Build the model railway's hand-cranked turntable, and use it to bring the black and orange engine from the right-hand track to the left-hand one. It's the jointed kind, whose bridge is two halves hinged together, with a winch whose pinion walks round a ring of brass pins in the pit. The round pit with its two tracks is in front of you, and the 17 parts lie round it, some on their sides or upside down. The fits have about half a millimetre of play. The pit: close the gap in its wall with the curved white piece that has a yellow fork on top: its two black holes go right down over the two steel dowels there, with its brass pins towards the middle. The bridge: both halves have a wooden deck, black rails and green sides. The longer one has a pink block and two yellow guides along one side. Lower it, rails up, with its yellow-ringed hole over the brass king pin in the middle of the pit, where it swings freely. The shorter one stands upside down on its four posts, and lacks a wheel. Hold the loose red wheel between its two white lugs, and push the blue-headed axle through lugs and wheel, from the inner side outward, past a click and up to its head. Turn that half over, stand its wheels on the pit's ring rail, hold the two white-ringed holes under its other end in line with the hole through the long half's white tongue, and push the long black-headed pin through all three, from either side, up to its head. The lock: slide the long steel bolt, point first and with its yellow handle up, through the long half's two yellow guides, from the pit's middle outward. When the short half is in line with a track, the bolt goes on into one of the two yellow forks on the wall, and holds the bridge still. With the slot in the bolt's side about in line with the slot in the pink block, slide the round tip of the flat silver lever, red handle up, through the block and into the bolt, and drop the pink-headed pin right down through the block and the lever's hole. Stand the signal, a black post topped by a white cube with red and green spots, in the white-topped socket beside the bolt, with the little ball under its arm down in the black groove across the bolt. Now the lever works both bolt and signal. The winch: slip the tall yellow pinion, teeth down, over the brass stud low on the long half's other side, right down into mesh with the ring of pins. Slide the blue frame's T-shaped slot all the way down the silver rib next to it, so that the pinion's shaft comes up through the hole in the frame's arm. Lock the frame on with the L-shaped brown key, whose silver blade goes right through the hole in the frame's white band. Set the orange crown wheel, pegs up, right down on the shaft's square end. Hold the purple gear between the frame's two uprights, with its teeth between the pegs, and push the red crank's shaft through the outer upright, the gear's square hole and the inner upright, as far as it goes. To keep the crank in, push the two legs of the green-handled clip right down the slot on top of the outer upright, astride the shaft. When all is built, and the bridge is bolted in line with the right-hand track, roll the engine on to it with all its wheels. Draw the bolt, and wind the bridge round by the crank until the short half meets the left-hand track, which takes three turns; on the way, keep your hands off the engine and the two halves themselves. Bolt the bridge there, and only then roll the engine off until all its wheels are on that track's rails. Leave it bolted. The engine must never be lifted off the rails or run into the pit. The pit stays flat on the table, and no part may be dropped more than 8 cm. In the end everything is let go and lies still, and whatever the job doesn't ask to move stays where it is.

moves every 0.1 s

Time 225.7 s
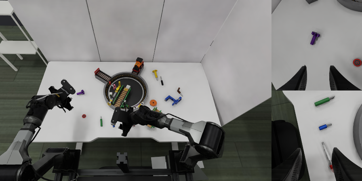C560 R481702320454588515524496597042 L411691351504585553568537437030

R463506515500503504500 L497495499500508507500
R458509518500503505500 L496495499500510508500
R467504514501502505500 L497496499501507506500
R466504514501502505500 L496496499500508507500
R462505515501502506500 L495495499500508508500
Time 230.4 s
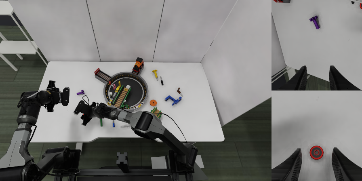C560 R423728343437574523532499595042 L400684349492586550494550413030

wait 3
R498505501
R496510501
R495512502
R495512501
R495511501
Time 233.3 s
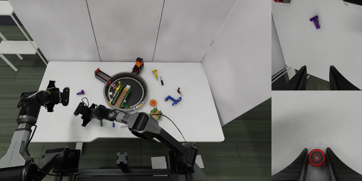C560 R420735343437574523533499594023 L400684349492586550494550413030

R500500500500500500478
hold
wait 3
R501489500
R502478500
R515474495502497494490
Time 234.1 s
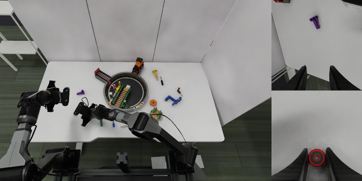C560 R420733343437575522532499595023 L400684349492586550494550413030

R527471491505494490490
R529477491506493489490
R535485489507492487490
R540489487507491485490
R537492488507492486490
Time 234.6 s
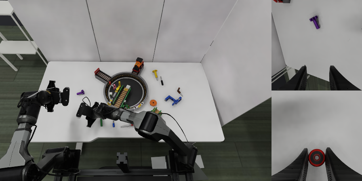C560 R432724339447582522522488597023 L400684349492586550494550413030

R538491489508491486490
R541490489508490485490
R538491491507491486490
R540491491508491486490
R543492491509491485490
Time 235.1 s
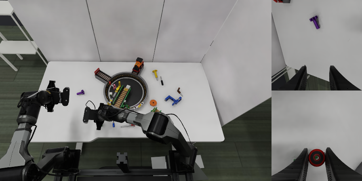C560 R446721334459588524507476597023 L400684349492586550494550413030

R540493492508491486490
R541493492508491486490
R543492493508491485490
R540493493508492486490
R542493494508491486490 L508505499499504501500
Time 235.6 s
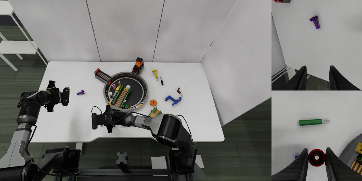C560 R461717330472592529490467594023 L401684349492586550494550413030

R544494494509491485490 L516510498497508501500
R540494495508492486490 L517512497497509501500
R541494496509491485490 L522517496495513502500
R544494496509491484490 L528521495494516504500
R540495497508492486490 L526520496494516504500
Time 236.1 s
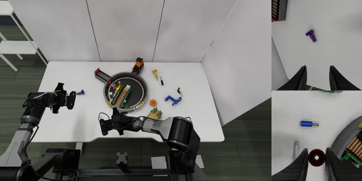C560 R475715327484592536472461588023 L410688347499589546480545413030

R542494497508492485490 L527522495493516504500
R544494497509491484490 L529523495493518504500
R538495498508492486490 L525520496494516504500
R540495499509491485490 L526521495494517505500
R543494499510490484490 L529522494494519505500
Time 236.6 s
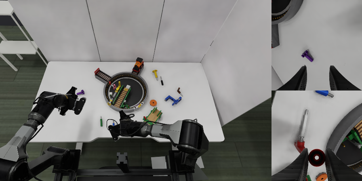C560 R489713325495590544454459579023 L421695345505592538460537416030

R536495499508492487490 L523519495495516505500
R538495500509492485490 L525520494495517505500
R542495500510490484490 L529522492494519506500
R534496501508492487490 L523518494496515505500
R535496501509492486490 L524520492495517506500
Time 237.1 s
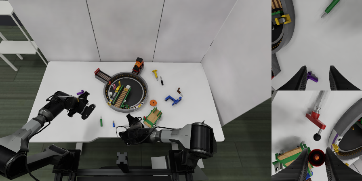C560 R502712324504585553437461568023 L431702342507595529441528424030

R538495501510490484490 L528522491495519506500
R532496501509492486490 L522519493496516505500
R533496502509492485490 L524519492496517506500
R534496502510490484490 L528521490495519507500
R529496502508492487490 L522518492496516506500
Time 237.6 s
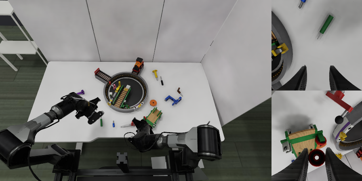C560 R514712322510578562423467554023 L441709337506598520424517438030

R530496503508491486490 L524518492497517505500
R530497503509490485490 L528519491497519506500
R526497502508492487490 L524516493497516505500
R524501503508492486490 L526517492497517506500
R522504503507492485490 L529519490497519506500
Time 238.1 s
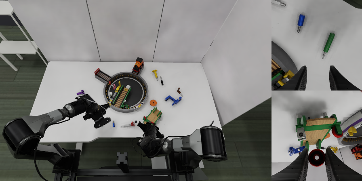C560 R522712322514571569412477541023 L451716333503599513412508454030

R519504503506494487490 L524517491498516505500
R514507503505497491490 L525518489499517505500
R510510503504499494490 L525518489499517505500
R508511503503500496490 L525518489499517505500
R505507503502500497490 L521517491499515505500
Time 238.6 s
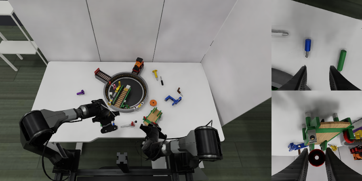C560 R525716322516567572408483537023 L461722328498600509404501473030

R504504502 L517515493500512504500
R504501502 L514514495500510503500
R504501502 L511512496500509502500
R504501502 L508509497500507501500
R505501502 L505509499501506501500
